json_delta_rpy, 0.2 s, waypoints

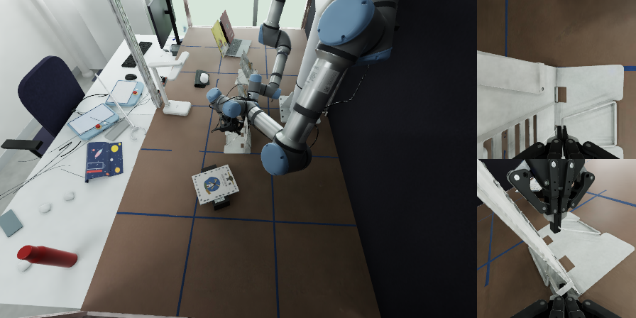R 350 201 18, 14 72 -68, 82 -47 -33, 0. L 404 289 65, -39 0 -92, 92 1 -39, 4. Camera 375 1096 1008, 2 -55 -84, -100 -3 0

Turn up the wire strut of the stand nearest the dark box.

{"right": {"position": {"x": -0.8, "y": -0.5, "z": -3.8}, "rotation": {"roll": -0.6, "pitch": 0.2, "yaw": 0.0}}, "left": {"position": {"x": -4.9, "y": 0.4, "z": -6.2}, "rotation": {"roll": 0.0, "pitch": 0.4, "yaw": 0.1}, "grip": 0.36}}
